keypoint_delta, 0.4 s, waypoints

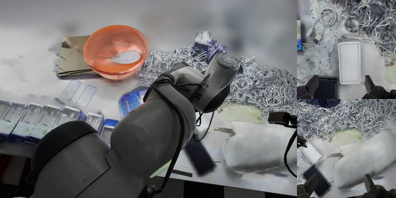R 417 552 198, 9 94 32, 96 0 -29, 88. L 222 775 341, 2 100 1, 90 -2 44, 88. Camera 898, 0 89 46, 100 0 0

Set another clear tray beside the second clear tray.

R500500500504500499496500502 L517528504490503498499498500
